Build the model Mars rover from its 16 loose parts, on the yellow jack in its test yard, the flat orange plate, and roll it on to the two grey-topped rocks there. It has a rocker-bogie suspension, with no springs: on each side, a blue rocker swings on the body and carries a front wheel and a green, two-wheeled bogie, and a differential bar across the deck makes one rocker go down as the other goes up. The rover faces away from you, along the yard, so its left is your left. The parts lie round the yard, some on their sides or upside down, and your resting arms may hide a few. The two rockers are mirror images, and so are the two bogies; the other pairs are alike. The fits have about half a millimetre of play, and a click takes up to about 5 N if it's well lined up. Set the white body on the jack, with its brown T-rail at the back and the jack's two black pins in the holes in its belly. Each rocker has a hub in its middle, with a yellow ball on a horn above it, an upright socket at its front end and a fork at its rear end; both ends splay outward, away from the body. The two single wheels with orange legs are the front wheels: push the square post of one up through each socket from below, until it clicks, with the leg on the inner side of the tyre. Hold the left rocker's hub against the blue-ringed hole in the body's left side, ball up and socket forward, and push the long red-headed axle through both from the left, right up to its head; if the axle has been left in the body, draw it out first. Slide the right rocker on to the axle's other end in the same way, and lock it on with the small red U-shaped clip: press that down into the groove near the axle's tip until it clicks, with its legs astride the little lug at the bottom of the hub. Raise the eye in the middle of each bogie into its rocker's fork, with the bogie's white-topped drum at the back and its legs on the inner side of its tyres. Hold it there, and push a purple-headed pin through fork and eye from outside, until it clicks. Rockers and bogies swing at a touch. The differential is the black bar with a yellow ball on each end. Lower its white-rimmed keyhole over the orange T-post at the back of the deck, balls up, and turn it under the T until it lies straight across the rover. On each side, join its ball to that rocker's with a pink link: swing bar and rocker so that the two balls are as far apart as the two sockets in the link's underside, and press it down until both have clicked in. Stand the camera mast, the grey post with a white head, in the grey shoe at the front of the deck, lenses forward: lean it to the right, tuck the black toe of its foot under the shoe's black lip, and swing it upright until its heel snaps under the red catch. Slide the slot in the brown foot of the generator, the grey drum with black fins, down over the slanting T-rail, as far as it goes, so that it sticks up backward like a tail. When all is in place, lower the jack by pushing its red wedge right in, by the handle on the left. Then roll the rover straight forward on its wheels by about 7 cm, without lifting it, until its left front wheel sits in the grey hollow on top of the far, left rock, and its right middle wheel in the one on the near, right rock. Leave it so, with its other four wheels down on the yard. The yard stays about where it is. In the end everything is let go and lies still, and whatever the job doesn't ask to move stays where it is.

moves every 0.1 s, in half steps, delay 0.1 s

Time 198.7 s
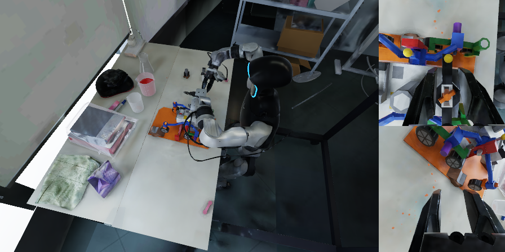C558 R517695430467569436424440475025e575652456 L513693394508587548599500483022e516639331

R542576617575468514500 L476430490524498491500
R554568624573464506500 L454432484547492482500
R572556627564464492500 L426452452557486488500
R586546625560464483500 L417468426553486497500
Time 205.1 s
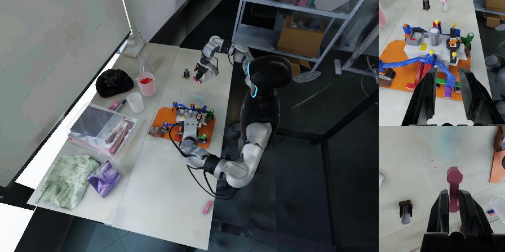C558 R506695447470593481454468417010e560654454 L504680365510547588599499489023e536648300

R428442364487484504491 L503498503
R452438360493484496491 L503498503
R468436357497482490491 L503498503
R504450353512480476491
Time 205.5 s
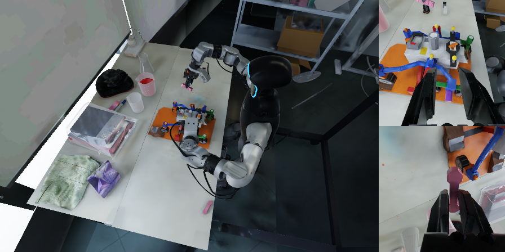C558 R493685424471592474462464415010e547652449 L504679366510546588599500489023e536648300

R536466355526478466491e435430433
R575502389545482454491e456406432
R600538426562488447491
R576548466544496458491
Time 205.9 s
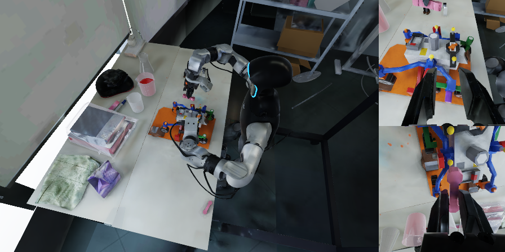C558 R499679401490599489469487406010e537641438 L504679366510545589599500489023e536648300

R538528489521500477491
R510506499505502495491
R504498491
R501494489
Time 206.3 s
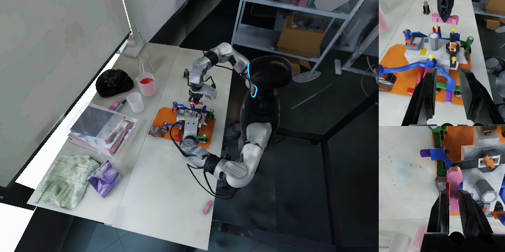C558 R506684399504600504468505405009e535636433 L504679366510545589599500489023e536648300

R499492490
R499494490
R500496492
R500496494
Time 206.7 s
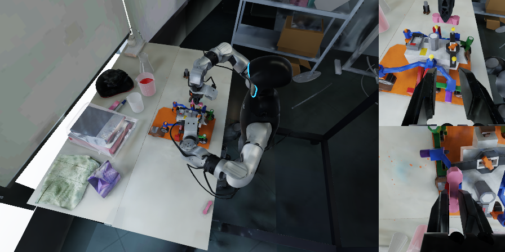C558 R506684398504600504469505405010e535635433 L504679366510545589599500489023e536648300

R501498496
hold
hold
hold
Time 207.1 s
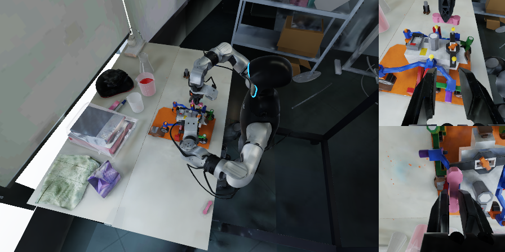C558 R507684398503600504470505405010e535635433 L504679366510545589599500489023e536648300

hold
R498506501
R496510501496500501491
R497514503
R495516505e505488496
R495516505e505480495
R498518509
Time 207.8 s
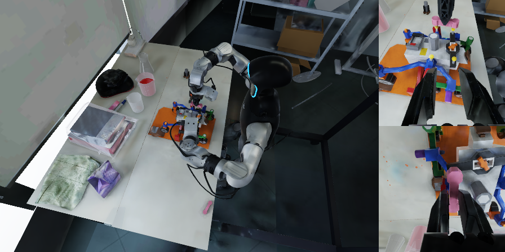C558 R506685397502600502470503405010e535635433 L504679366510545589599500489023e536648300

R502520506
R501518504
R501518504e502488493
R502520506e502486491
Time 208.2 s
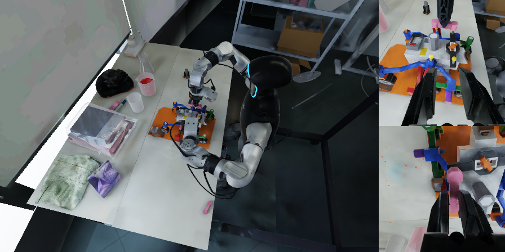C558 R506687397502600502470502405010e535633432 L504679366510545589599500489023e536648300

R502522506
R504522505
R503522503
R501520504
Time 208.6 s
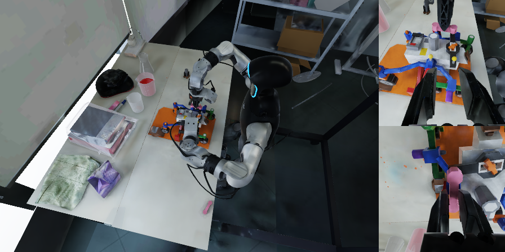C558 R506689398502600502469503405010e535632431 L504679366510545589599500489023e536648300

R501520504
R503518503e499496496
R503518503e499496496
R504518505
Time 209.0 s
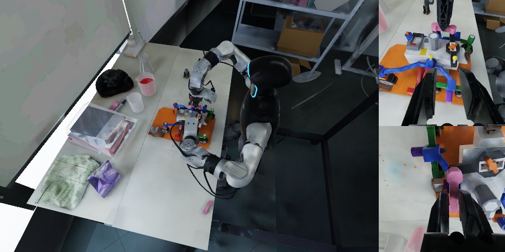C558 R505689398501600503470503405010e536631430 L504679366510545589599500489023e536648300

R505518505
R505516503
R503516503
R505516503
R501508502499502498491 L532538481479518508500
R498498501500500500491 L566578462457536516500
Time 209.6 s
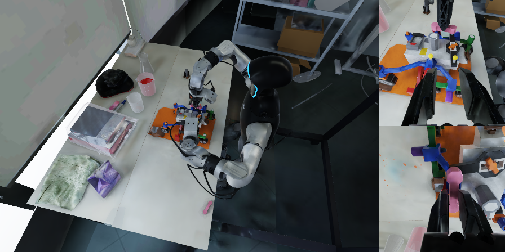C558 R505689398501600503470503405010e536631430 L504680366511546588599500488023e536648300

R500500500500500500514 L580610438441546525500
R500502500499500498513 L576618424437544528500
R501476502498502499510 L560616404437536533500
R502448501495502497500 L547612393437530535500
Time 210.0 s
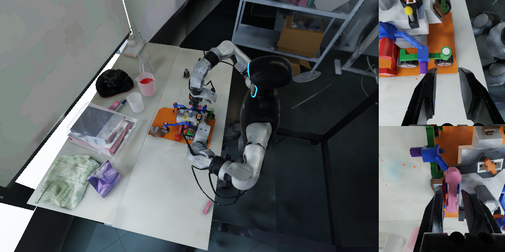C558 R505689397501600502470502404020e536631430 L517697355520573565594505465023e541647298

R513468509470514488500 L530596379434522540500
R525502516446526478500e529522556 L520580367430516541500
R532524541435540477500e550538581 L513558357429510541500
R535526557436546479500 L508542354426506540500
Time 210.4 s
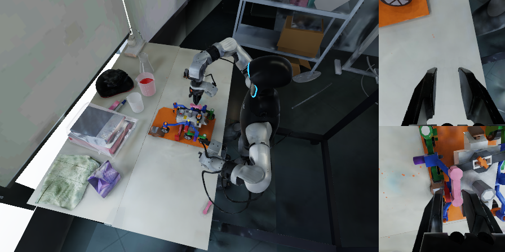C558 R508685400507598481459485410021e541632437 L522712333505595529588510453023e549644295

R547526591452556485500 L506522353425506536500
R554520609466560491500 L505508355422504535500
R567512625490558493500 L505492357422504533500
R575510626508552491500 L504482360422504533500
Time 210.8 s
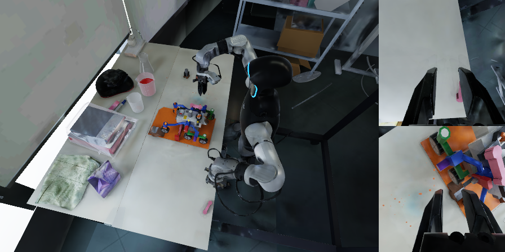C558 R515687418499588453428466439021e557638450 L523716307485598485585505447023e557640295

R555510578512528490500 L500484411448506523500
R528512532508510491500 L497490461477504513500
R511512503504498493500 L500496492493502504500
R507510502 L505502496
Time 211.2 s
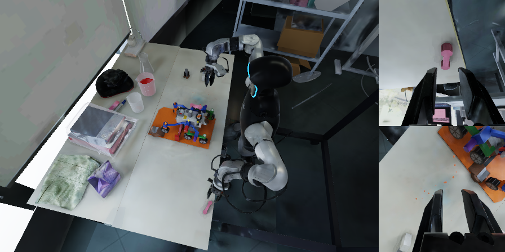C558 R522687431493590457418470451021e570639453 L523714293472587460583501445023e559639295

R507510502 L505502496
R507508502 L507504496
R507508502 L508502498
R504506501 L506502498
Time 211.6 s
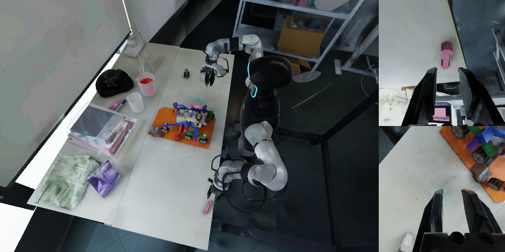C558 R522688431494590457418471451021e570639453 L523714293472587459583501445023e559639295

R502504501
hold
hold
hold
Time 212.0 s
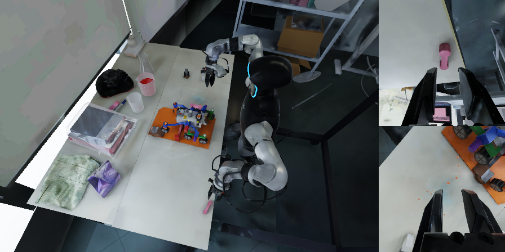C558 R523689431495590458418472450021e570639453 L523714293472587459583501444023e559639295

hold
L488510489498502501500
L479522479496502501500
L476534474
L480540473
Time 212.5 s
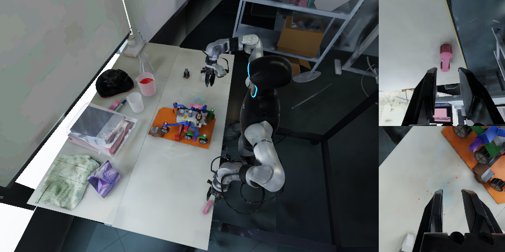C558 R523689431495590458418472450021e570639453 L521717291472587459582500443023e557641294

L487534475
L492526477
L496514487
L498506494
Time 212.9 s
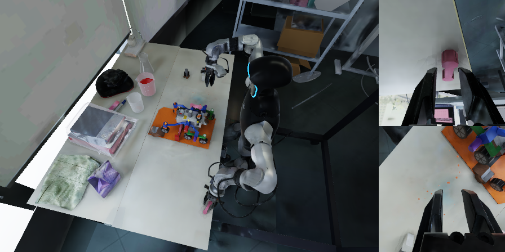C558 R523689431495590458418472450021e570639453 L519723288471586458582500443023e553644294

L499502498500498500477
L500502500502498499477
L500500500502498499490
L501502502502500499492
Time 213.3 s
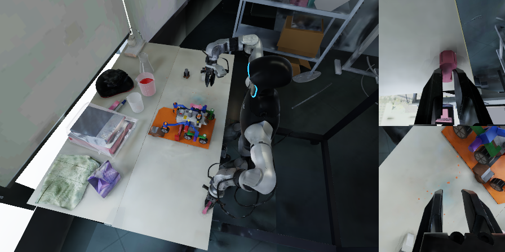C558 R523689431495590458418472450021e570639453 L519723287471586458582500443009e552645294

L501502502502500499492
L500500500500500500492
L500490500
L501478502
L498450501
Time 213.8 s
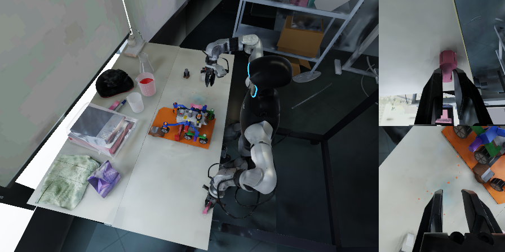C558 R523689431495590458418472450021e570639453 L519722287472586458582500443009e553644294

L495430504
L495450505
L496482509
L495496505
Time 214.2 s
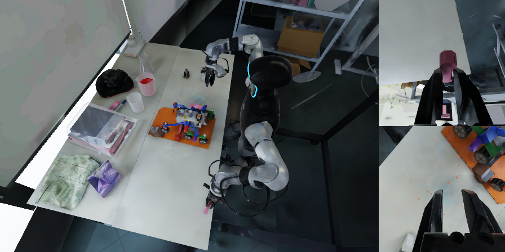C558 R523689431495590458418472450021e570639453 L519713287472586458583500444009e560639295

L494496502
L494496500
L494496500
L496496499
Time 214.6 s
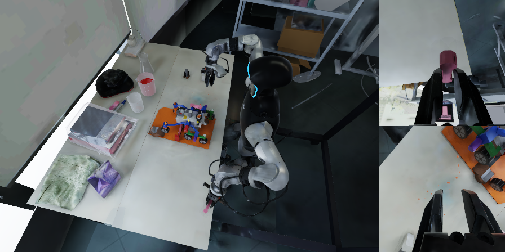C558 R523689431495590458418472450021e570639453 L519713287472586458582499443009e560639295

L496496499
hold
hold
hold
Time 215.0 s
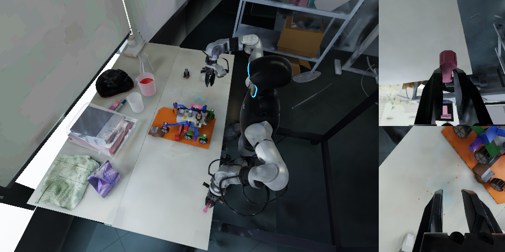C558 R523689431495590458418472450021e571639453 L519713287471586458582500443009e560639295

hold
R527462499488502501500 L476478540510510499492
R553426497478504502500 L451456583523520500492
R560400477460506505500 L437444614529528500492
R549400455450506506500 L441446621529530498492
R510426435441512504500 L444446624526534497492
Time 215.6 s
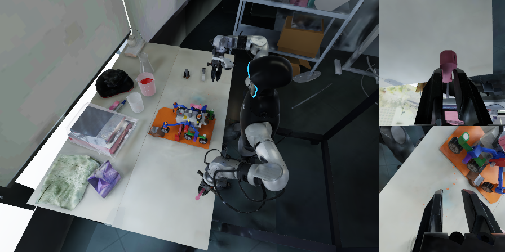C558 R530677430491582444416463460021e579641453 L510705301466590472575508435009e559639295

R475446420435518506500 L447446627524536497492
R437486418443520506500 L453444626520538498492
R420522423452518499500 L458446629516540499492
R408548433462516498500 L466444630513544501492
